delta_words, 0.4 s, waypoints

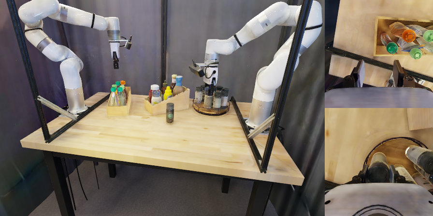R 280 360 1092, 0 100 -1, -18 1 98, 43. L -309 245 1298, 0 100 0, 14 0 -99, 49. Camera 502, 0 39 92, 100 0 0

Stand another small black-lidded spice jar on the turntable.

R left 2 down 6 tipaway 1 open 13 L right 0 tipaway 0 open 1
